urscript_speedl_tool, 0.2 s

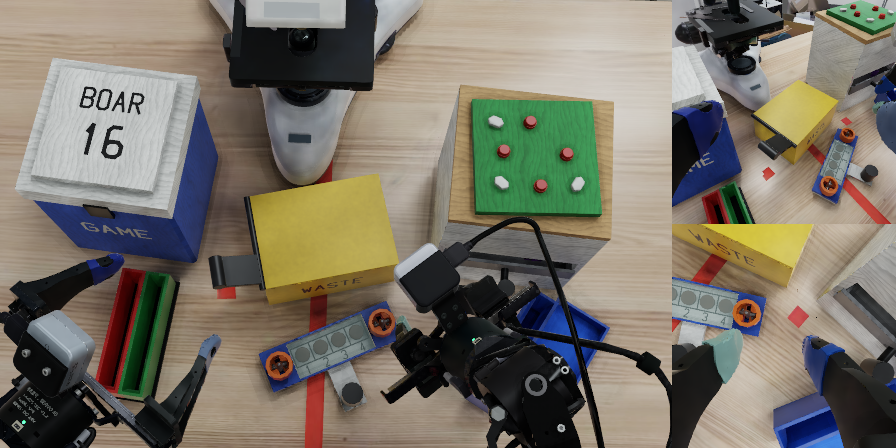R 87 794 185, -29 82 50, 81 -6 58, 41. L -139 658 163, 63 17 75, 77 -4 -64, 100. Camera 903, 0 94 33, 100 0 0

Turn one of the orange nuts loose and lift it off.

speedl(in_tool([0.008, -0.035, 0.066, 0.08, -0.32, -0.02]), a=5) # right
rq_move(152) # right
speedl(in_tool([0.000, 0.000, 0.000, 0.00, 0.00, 0.00]), a=5) # left
rq_move(0) # left
